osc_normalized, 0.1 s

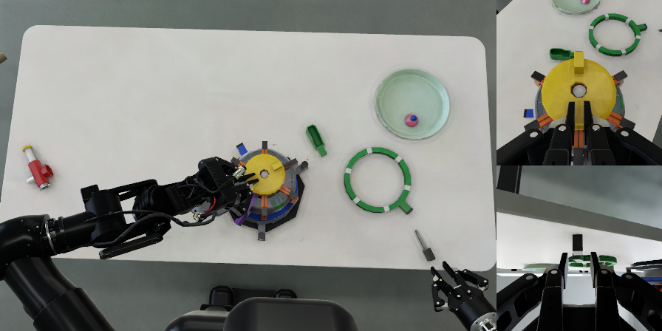R 196 -420 45, 69 35 -63, -44 90 1, 29. L 352 36 229, 36 -60 -71, -85 -52 0, 11. Camera 140 29 1358, 21 1 -98, 5 -100 0

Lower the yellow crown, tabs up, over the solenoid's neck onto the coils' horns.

[0.000, 0.000, 0.000, 0.000, 0.000, 0.000, 0.32, 0.001, 0.003, -0.010, 0.000, 0.000, 0.000, 1.00]
